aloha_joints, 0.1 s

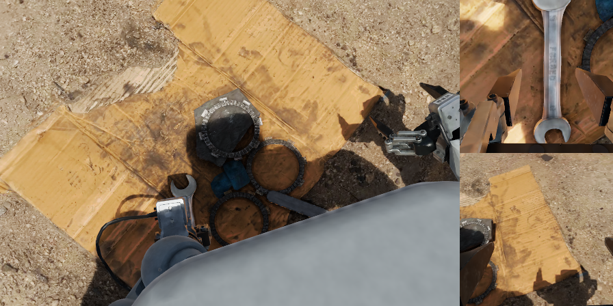R joints -121 50 42 115 32 -1 -6, 296 -321 248, 79 22 -57, 26 -96 -1, 101. L joints 77 -64 17 -105 -62 39 -57, 217 79 73, 26 -4 -96, -15 -99 0, 51. Camera 97 29 1208, 20 -7 -98, -31 -95 0
[1.339, -1.115, 0.296, -1.833, -1.086, 0.679, -0.991, 0.50, -2.117, 0.871, 0.727, 2.008, 0.563, -0.022, -0.108, 1.00]

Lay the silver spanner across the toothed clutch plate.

[1.332, -1.117, 0.304, -1.813, -1.076, 0.670, -0.981, 0.50, -2.117, 0.871, 0.727, 2.008, 0.563, -0.022, -0.108, 1.00]
